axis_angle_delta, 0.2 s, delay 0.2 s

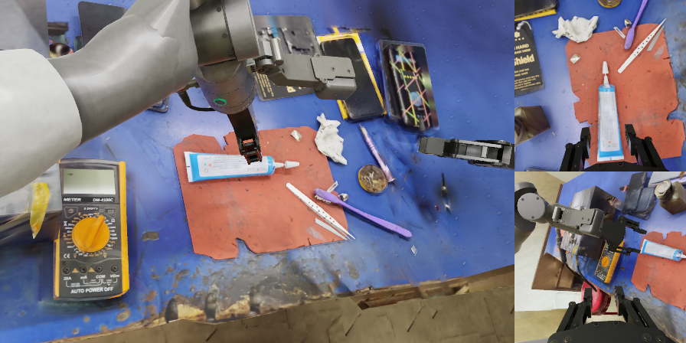R 352 -207 285, 34 84 -42, 35 -52 -78, 28. L 444 -74 108, 2 -50 -87, -100 -1 -1, 43. Camera 153 201 708, 34 -39 -85, -15 -92 36

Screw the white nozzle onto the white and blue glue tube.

right position: 0.0 0.0 0.0; gripper: 2.9
left position: -0.2 -0.1 0.1; rotation: -0.39 0.47 -0.79 0.4; gripper: 4.4
